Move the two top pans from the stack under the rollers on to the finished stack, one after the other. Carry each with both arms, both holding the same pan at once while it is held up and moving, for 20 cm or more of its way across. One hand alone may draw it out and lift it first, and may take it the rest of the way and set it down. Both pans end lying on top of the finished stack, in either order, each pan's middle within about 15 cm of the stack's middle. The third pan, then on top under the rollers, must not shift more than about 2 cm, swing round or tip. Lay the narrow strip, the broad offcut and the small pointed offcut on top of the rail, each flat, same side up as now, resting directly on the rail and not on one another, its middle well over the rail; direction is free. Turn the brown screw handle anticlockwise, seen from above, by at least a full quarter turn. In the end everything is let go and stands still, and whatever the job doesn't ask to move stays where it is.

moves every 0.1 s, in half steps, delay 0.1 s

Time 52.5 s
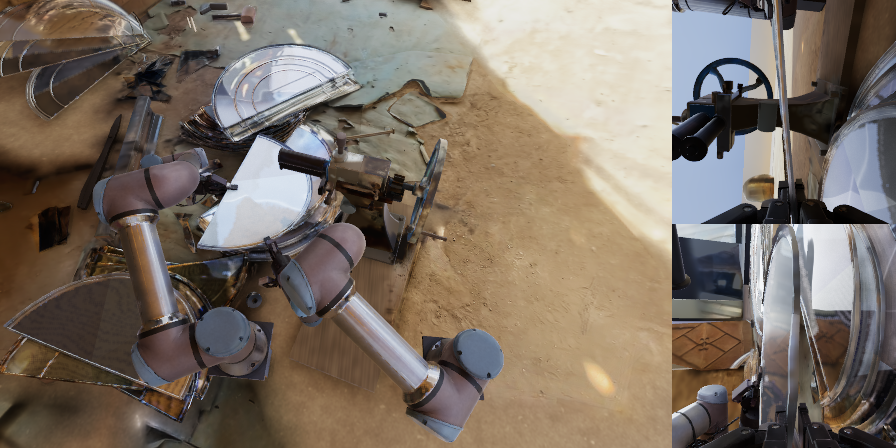C560 R442780398449525582511597478012 L405785456600507499493600497006

R425482483506464499490 L355464433508464499494
R419482482504464500490 L348472428504464500494
R415484480502462500490 L345476422502462502494
R411482483502462500490 L341478421502462502494
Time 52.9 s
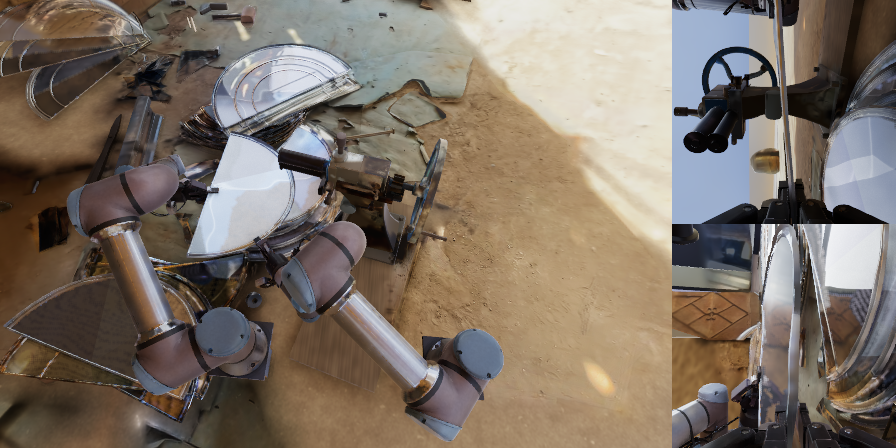C560 R433778395437523574514597482012 L388782448599506514494600498005

R408480485500462500490 L341478421500462502494
R404480488500462500490 L339478421500462500494
R402480490500462500490 L339478419500462500494
R398480492500462500490 L339478419500460500494
